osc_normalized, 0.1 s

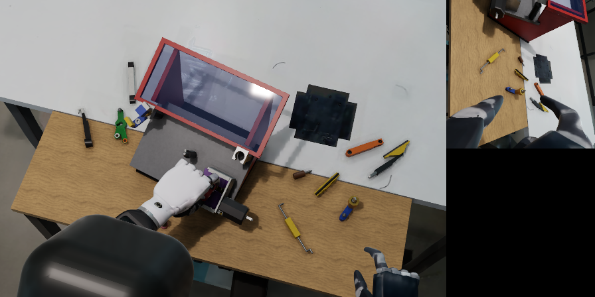R 322 -296 219, 63 49 -60, 71 -5 70, 41, tips 1 85 169, 1 144 182, -12 97 120, -32 101 120, -51 103 119. L 398 21 113, 34 -22 -91, 84 -36 40, 41, tips -14 104 157, -14 166 162, 5 116 106, 20 117 104, 41 119 105. Camera -16 -147 1315, 39 13 -91, 31 -95 0

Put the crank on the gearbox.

[0.000, 0.000, 0.000, 0.000, 0.000, 0.000, 0.10, 0.000, 0.000, 0.000, 0.000, 0.000, 0.000, 0.000, 0.000, 0.000, 0.000, 0.000, 0.000, 0.000, 0.000, 0.000, 0.000, -0.002, 0.004, 0.000, 0.000, 0.000, 1.00, 0.000, 0.000, 0.000, 0.000, 0.000, 0.000, 0.000, 0.000, 0.000, 0.000, 0.000, 0.000, 0.000, 0.000, 0.000]
